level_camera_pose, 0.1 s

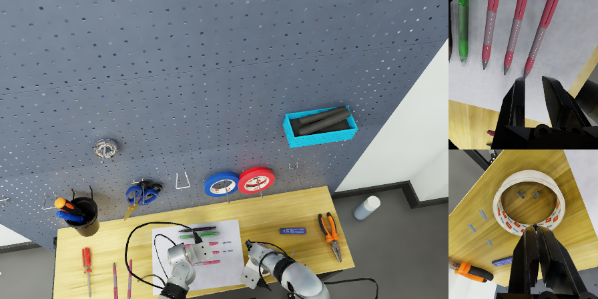R 128 1084 213, 13 98 13, -86 5 50, 3. L -108 1083 192, 3 100 6, 40 5 -92, 19. Camera 1132, 1 87 49, 100 -1 0
R532771303513598513414505550003 L473771298503600506540505408019

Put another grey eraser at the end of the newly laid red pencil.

R526771303511599513422500563000 L465770296502600505557503418020
